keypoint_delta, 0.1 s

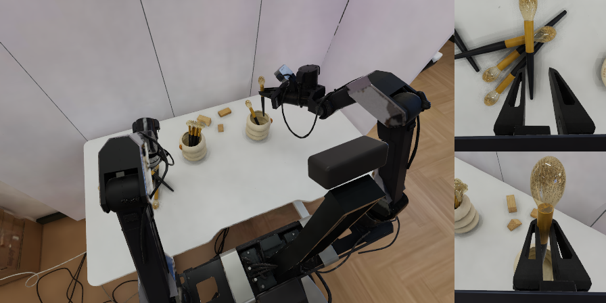R 132 559 636, -77 32 55, 57 -3 82, 13. L -268 694 401, -26 93 26, 64 -4 77, 27. Camera 802, 0 83 55, 100 0 0

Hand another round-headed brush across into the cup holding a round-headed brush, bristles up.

R497499509511502513497504492 L498503500498501501493500493
